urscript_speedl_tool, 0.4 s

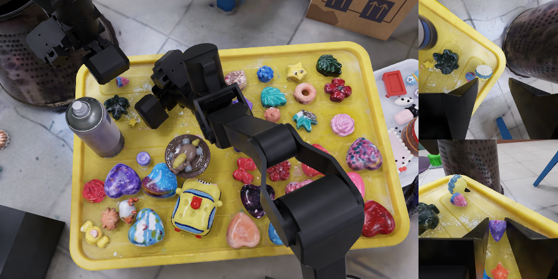R -102 667 357, -64 51 58, 69 2 73, 19. L -217 594 367, -11 99 6, -61 -11 78, 44. Camera 679, 0 95 32, 100 0 0

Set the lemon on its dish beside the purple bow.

speedl(in_tool([0.007, 0.000, -0.016, 0.00, 0.00, 0.00]), a=5) # right
rq_move(211) # right
speedl(in_tool([0.000, 0.000, 0.000, 0.00, 0.00, 0.00]), a=5) # left
rq_move(122) # left
